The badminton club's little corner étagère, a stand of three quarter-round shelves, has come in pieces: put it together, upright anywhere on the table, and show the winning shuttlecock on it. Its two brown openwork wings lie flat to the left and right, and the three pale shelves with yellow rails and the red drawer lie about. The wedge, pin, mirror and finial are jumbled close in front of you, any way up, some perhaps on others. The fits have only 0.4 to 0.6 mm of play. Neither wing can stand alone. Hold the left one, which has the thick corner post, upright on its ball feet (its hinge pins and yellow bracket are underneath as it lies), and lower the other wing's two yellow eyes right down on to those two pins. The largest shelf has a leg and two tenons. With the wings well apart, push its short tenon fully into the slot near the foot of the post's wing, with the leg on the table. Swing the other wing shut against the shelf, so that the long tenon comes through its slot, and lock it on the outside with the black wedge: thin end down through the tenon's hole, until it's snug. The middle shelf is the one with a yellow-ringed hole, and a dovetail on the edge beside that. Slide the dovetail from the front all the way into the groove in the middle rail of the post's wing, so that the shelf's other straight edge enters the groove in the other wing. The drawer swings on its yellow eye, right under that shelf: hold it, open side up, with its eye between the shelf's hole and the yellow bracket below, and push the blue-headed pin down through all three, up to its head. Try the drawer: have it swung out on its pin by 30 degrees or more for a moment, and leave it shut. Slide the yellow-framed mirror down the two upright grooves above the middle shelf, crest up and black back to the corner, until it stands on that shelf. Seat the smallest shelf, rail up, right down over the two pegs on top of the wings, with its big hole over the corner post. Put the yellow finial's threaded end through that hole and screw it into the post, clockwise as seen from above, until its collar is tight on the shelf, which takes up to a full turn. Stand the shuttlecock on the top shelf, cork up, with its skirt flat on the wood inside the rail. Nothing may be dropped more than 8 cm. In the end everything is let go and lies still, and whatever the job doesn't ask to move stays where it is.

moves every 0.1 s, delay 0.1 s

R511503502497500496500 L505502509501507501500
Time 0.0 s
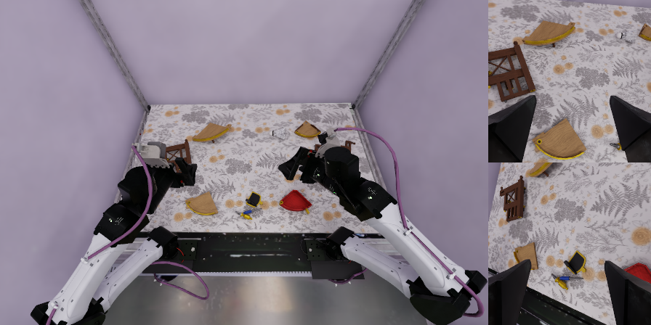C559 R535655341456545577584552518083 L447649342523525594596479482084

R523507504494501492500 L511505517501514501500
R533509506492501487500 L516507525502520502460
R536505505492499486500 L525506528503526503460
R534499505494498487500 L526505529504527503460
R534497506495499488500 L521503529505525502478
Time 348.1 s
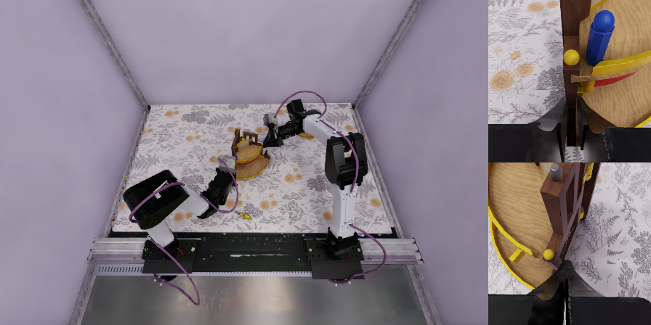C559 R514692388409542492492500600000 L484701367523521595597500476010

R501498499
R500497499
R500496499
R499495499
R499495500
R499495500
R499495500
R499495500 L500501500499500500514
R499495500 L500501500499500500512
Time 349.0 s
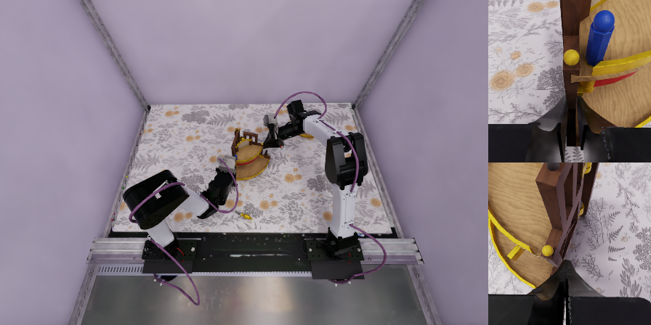C559 R514692387410542493492501600000 L484701367523521595597500476010

R499496500 L500501500499500500511
R499498500
L503499499
L503498500
L503498500
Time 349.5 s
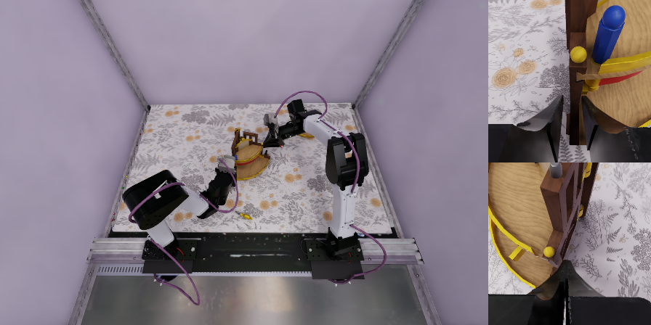C559 R514691387410542493492500600000 L483701367522522595598500478021

L503499500
L504500499
L503500499
L502500500
hold
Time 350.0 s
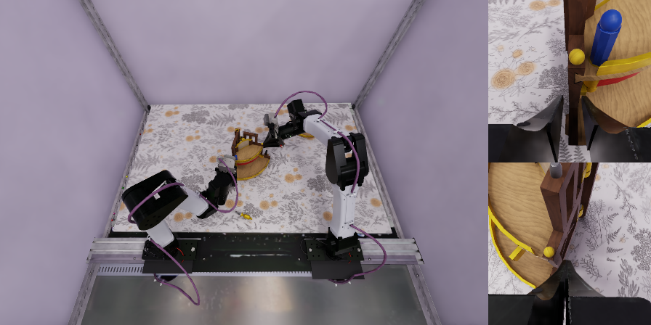C559 R514691387410542493492500600000 L484701367523522595597500477021

hold
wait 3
R504499500 L498499493
R508498500499499500500 L495497485501499501500
R512496502 L493495474
R515493504 L490495464
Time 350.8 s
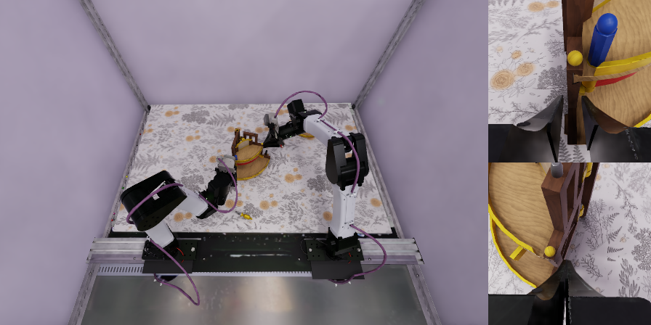C559 R515690387410543493492500600000 L483699365523521595597499476021

R518496507499501499524 L493498470500500501500
R519502506497502498524 L494502482
R522507508496504497521 L493508493499498502500
R525509512496505496500 L493511495498498503500
R532510518495508494500 L493511495498498503500
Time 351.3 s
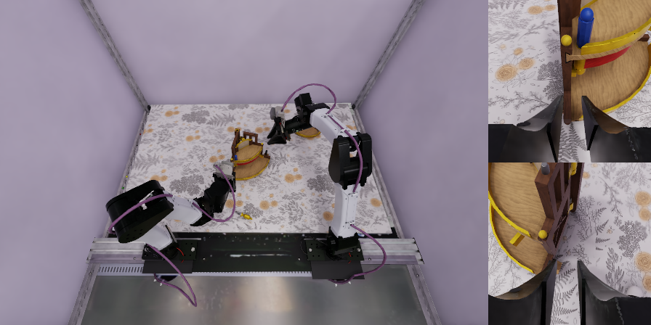C559 R522685391410543497496498600023 L483696359525519595597499474021

R539512523495510492500 L494511495498498503500
R532515517494508492500 L494511495498498503500
R534517517494509491500 L495510495498499502500
R535518517494510491500 L497508496
R540517522494511491500 L499506497
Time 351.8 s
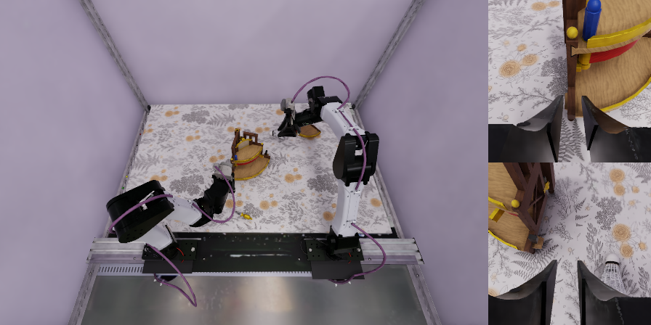C559 R533682400413548507507497600023 L482698358523520595597500476021

R545521524494512491500 L501502499
R548527524494513491500 L501501499
R546532520493513491500
R544537516492512492500
R543538517493512492500
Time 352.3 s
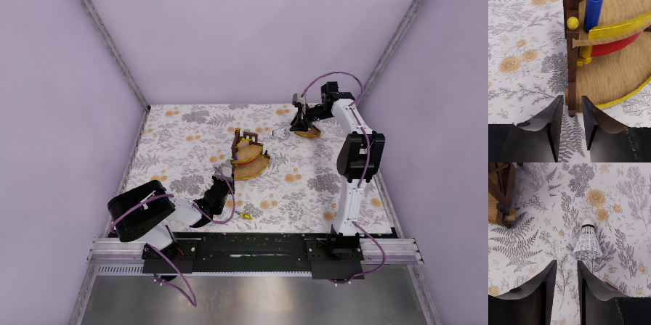C559 R549684408418554520521496598023 L482699358523521595597500476021

R544539517494512492500
R545540517495512492500
R542538517496511493500
R537536515496510494500
R527531511496507495500
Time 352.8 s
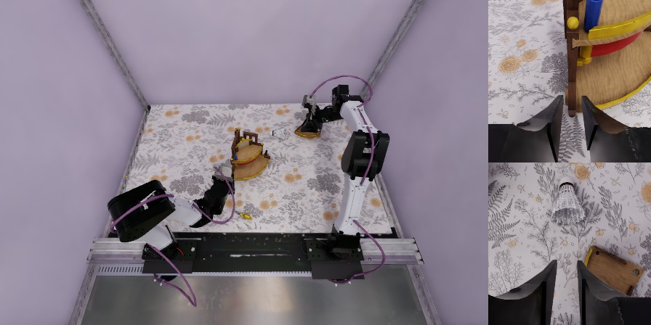C559 R563693413425560528533498594023 L482699358523521595597500476021

R522528510497506496500
R519525509497505496500
R519524509498505496500
R518523508497505497500
R513524507497504497500
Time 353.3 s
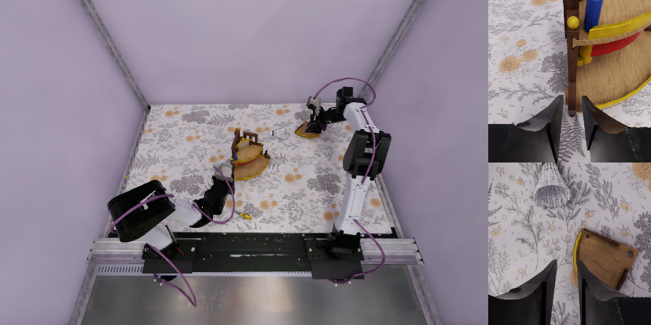C559 R569696415428562531538497593023 L482699358523521595597500476021

R507525505497503498500
R503526505497502498500
R500527504497501498500
R499530502495501499500
R500531500495501499500
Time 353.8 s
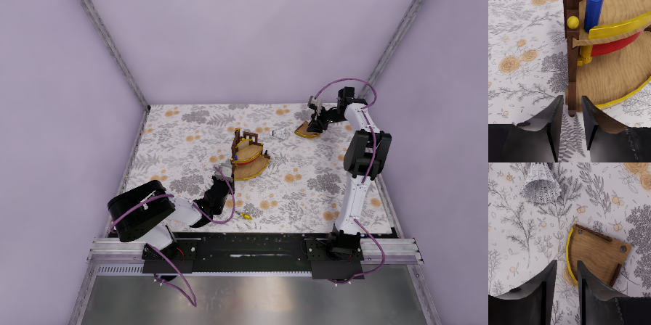C559 R570697417429562534539495592023 L482699358523521595597500476021

R500530499494501499500
R500527498495501499500
R500526498495501499500
R500525497495501499500
R500525497494501499500
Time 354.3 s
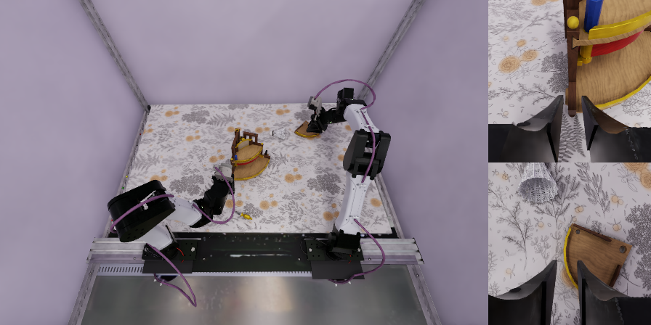C559 R570699418429562534540495592023 L482699358523521595597500476021

R500523496495500499500
R500517497496500499500
R499507498
R499498500
R498495501
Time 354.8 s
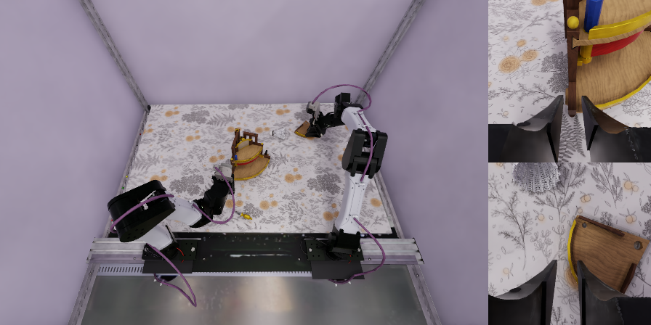C559 R571706417430564531541500591023 L482699358523521595597500476021

R499495501
R499495501
R500495501
R500495501
R500495501
R500496501
R500496501
R500496501
R500496501
R500496501
R500496501
R500496501
R500496501
R500496501
R500496501
R500497500
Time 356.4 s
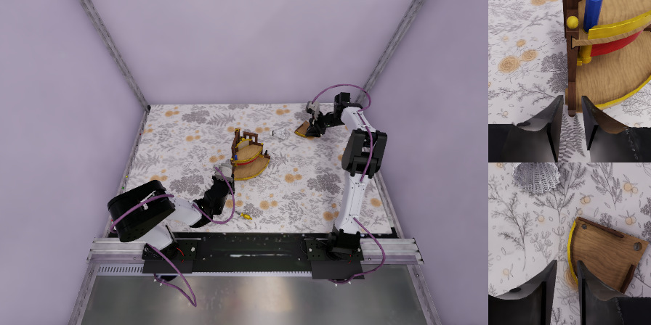C559 R570705417430564531541500591023 L482699358524521595597500476021

R500498499
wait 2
R496504501
R494509504
R492512505
R493512506
R494515505
R496518504
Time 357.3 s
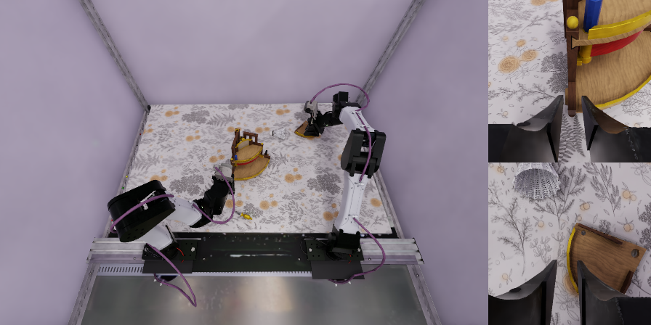C559 R568705418430564531539498592023 L482699358524521595597500476021

R496521503
R496522501498502500500
R495526499496502500500
R495527498496501500500
R497523500496501500500
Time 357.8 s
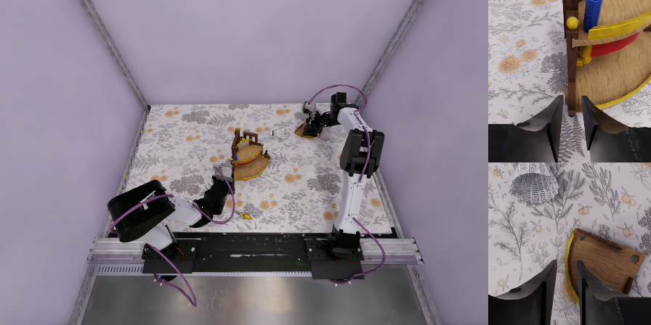C559 R567706419430563532539497592023 L482699358524521595597500476021

R499522500496502500500
R500522499496502500500
R500522499496502500500
R500523498496502500500
R500523498495502500500
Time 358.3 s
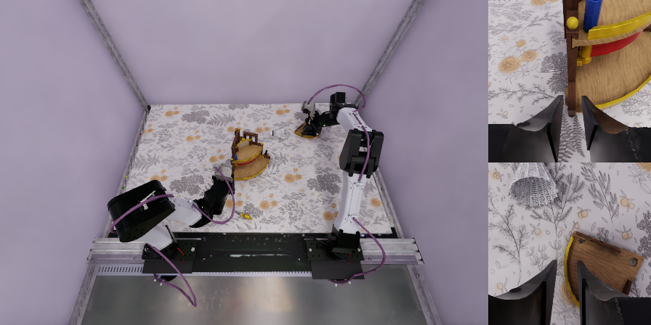C559 R566706419430563533539496592023 L482699358524521595597500476021

R500522497495501500500
R500518498496501499500
R500512498
R501503500
R500498501
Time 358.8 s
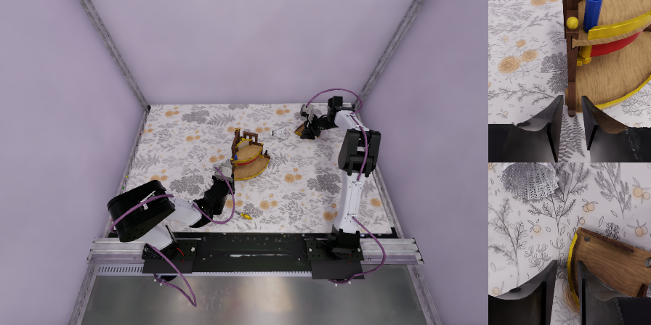C559 R566712418430565531540500591023 L482699358524521595597500476021

R501497501
R501497501
R500497501
R501497501
R500497501
R501497501
R500497501
R500497501
R501497501
R500497501
R500497501
R500497501
R500497501
R500497501
R500497501
R500498500
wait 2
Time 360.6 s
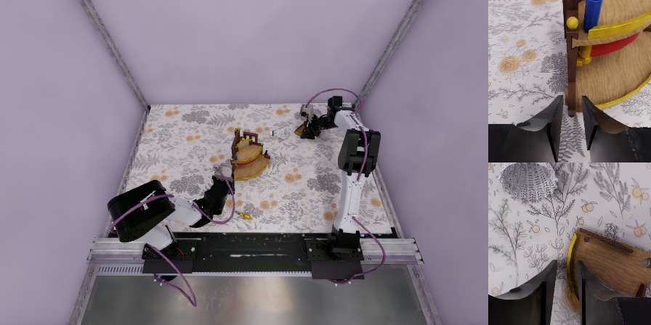C559 R566712419430565531540500591023 L482699358524521595597500476021

hold
R500499499500500500476
R500499499500500500476
R500499499500500500485
hold
hold
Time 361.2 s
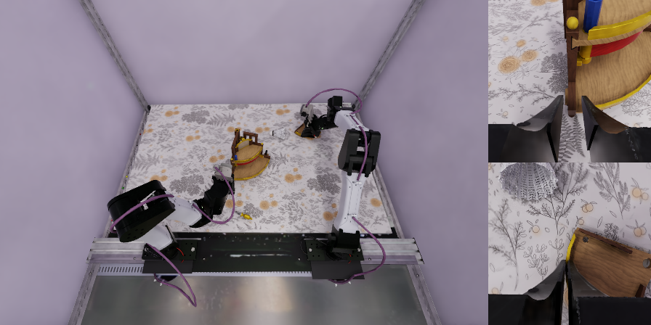C559 R566712419430565531540500591004 L482699358524521595597500476021

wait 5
R500495498 L497497496500500501509
R500490497499500500497 L494493491499500502509
R500482496 L490489486499500503507
R500475496498500500497 L488489483498499505500
R499464497 L483488480498499507500
R498455499502499500497 L479489477498498509500
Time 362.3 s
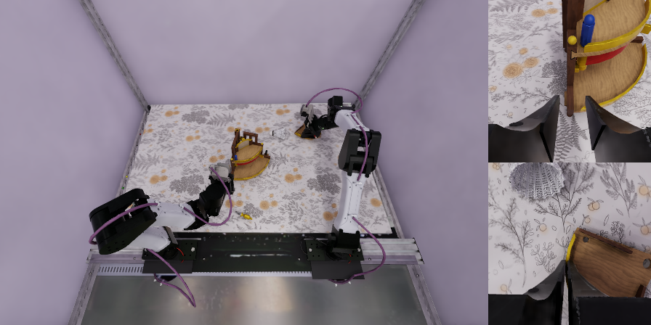C559 R566710417430566528540504591004 L481690354526517595597497474029

R492451490503497500497 L480480477499499508500
R486450480503495500497 L483473479501499507500
R477448466503492500497 L493469490503499506500
R469450454501489500497 L503465499506500505500
R465453445499488500497 L515458512508499504500
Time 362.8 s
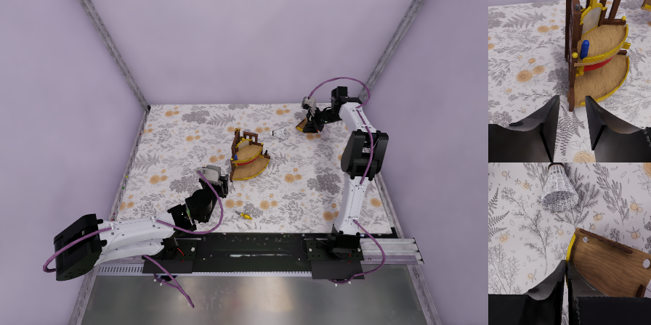C559 R562692409430566527536501593004 L477674348528509596596495473029

R465455444499487501497 L522452518510500503500
R470462449498489501497 L518464515507500503500
R474468455498490501497 L510476511505499501500
R477473460497491502497 L504490505
R483484470497493502497 L503497504
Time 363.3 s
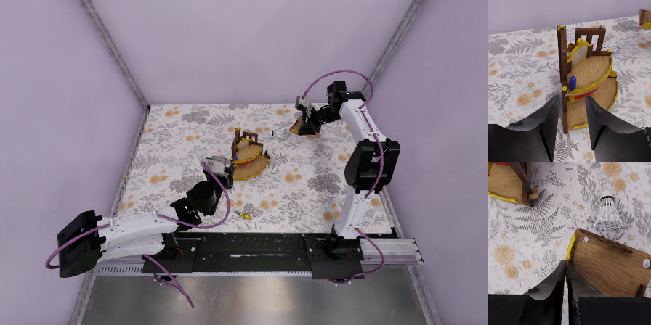C559 R551675392427566519524499597004 L482664351528503596596498472029

R483484470497493502497 L503497503
R482481469497493502497 L503498503
R478476465497492502497 L502498503
R481478471498494502497 L502498503
R481477470498493502497 L502498503
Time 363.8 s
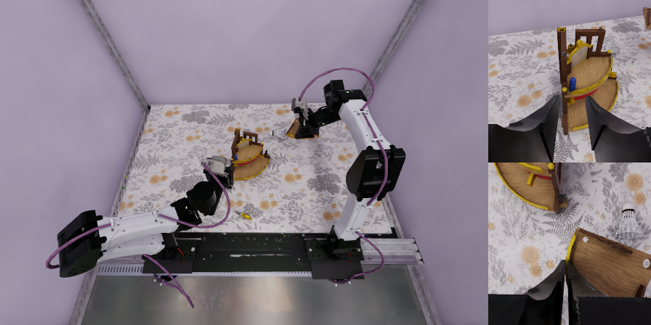C559 R545668382427567512517501598004 L483664351528503596596499472029

R482477469498494502497 L502497503
R480476466497493502497 L501496502
R483480472498494502497 L500497501
R482477471498494502497
R482475472498494502497
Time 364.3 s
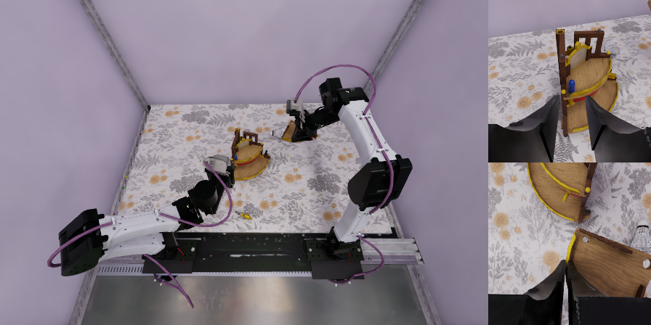C559 R539660371426567507511501599004 L483663352528503596596500472029

R479472469498493502497
R482475476499495502497
R480473476500495503497
R478473476500495503497
R479477481499495502497
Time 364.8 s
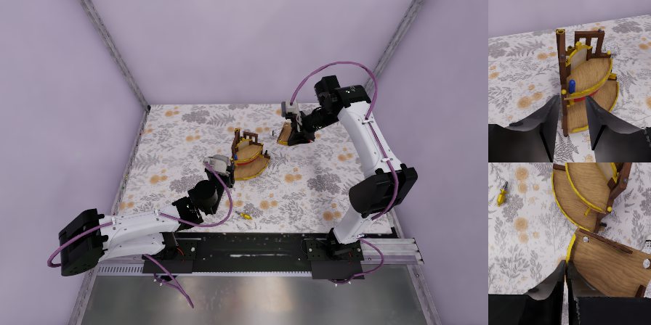C559 R533652362425567502503500600004 L483663352528503596596500472029

R470483488500494502497
R464491496500494502497
R457502504499494502497
R452510512499494502497
R460515519499496501497
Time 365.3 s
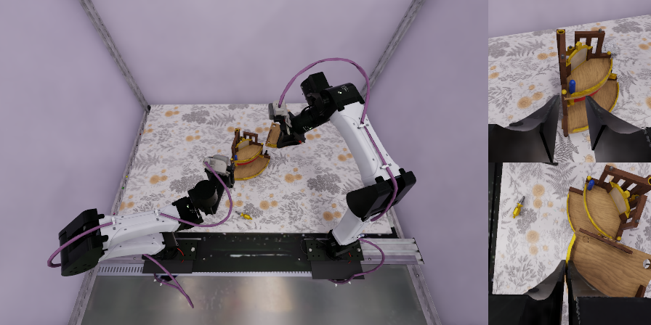C559 R520646356424565495491498600004 L483663352528503596596500472029

R461520523498497500497
R462519522499497500497
R469513519
R470513518500498501497
R474513517500499501497
